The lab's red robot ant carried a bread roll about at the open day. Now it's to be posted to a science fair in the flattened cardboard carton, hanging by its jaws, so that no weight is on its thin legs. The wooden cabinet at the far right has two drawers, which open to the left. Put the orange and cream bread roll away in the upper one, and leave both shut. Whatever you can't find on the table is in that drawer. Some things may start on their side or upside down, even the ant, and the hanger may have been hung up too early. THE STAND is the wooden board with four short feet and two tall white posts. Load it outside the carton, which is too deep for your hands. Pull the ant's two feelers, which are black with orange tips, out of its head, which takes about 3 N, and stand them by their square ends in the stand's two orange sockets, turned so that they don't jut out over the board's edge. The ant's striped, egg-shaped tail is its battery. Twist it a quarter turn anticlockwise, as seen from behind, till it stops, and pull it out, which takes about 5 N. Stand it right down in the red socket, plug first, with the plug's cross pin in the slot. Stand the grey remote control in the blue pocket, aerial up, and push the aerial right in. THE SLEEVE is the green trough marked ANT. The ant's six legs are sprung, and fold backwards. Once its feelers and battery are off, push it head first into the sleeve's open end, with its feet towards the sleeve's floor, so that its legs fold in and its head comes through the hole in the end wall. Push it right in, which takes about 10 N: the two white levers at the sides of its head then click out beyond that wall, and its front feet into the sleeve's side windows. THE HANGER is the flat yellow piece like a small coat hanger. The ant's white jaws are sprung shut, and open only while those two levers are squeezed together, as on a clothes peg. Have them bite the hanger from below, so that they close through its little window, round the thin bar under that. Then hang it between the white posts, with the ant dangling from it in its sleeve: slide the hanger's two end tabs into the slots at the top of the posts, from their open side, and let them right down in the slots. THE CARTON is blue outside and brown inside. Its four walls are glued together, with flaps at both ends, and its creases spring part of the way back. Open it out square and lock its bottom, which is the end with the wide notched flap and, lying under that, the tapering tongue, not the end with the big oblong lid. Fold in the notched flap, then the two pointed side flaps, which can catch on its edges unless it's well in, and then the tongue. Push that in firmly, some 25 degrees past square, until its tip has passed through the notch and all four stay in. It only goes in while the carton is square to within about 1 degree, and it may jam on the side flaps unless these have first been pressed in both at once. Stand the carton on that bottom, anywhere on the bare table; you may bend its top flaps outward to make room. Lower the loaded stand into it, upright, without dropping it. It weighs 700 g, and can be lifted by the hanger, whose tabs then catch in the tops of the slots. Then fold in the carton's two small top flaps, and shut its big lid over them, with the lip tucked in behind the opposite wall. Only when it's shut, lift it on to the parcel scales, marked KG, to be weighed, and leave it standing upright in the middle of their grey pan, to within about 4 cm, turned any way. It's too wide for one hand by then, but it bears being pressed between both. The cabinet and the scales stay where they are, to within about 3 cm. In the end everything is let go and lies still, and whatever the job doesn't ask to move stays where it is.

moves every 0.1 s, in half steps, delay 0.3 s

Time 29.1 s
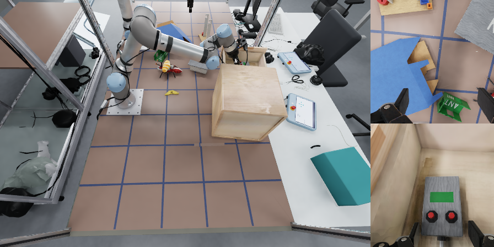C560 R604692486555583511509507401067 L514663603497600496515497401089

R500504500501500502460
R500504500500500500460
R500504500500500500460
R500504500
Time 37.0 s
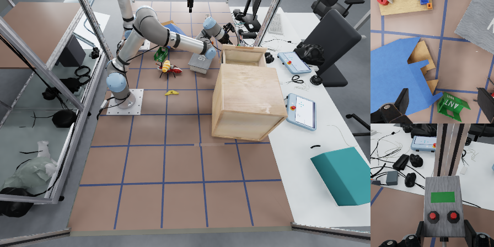C560 R603699537573567514526491404055 L514663603497600496515497401089

R473646537504496522490
R481594525502498514490
R487554515502498508490
R493526508
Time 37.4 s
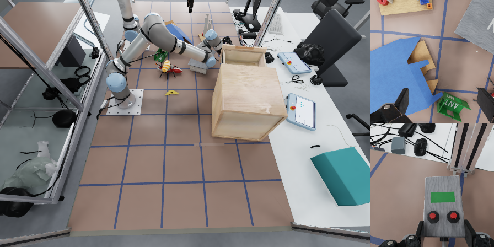C560 R600728545561578517530497405055 L514663603497600496515497401089

R495512504
R497506504
hold
hold
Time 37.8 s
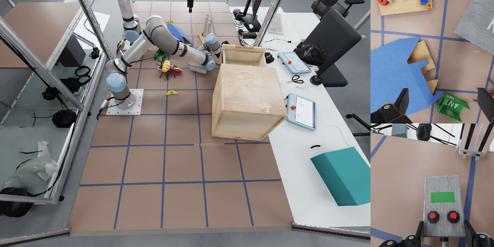C560 R598737547557580518531500405055 L514663603497600496515497401089

hold
hold
hold
R502504499
